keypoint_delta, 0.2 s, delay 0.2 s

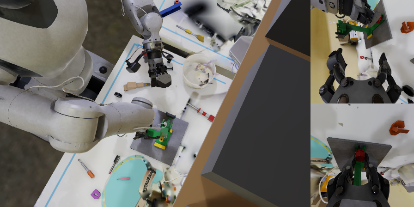R -46 1146 240, 2 100 2, 26 -2 97, 24. L 15 1049 386, 15 42 -90, -39 86 34, 100. Camera 1199, 0 96 29, 100 0 0

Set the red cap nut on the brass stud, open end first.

R500503500507500523494501476 L500500500502497499498504502
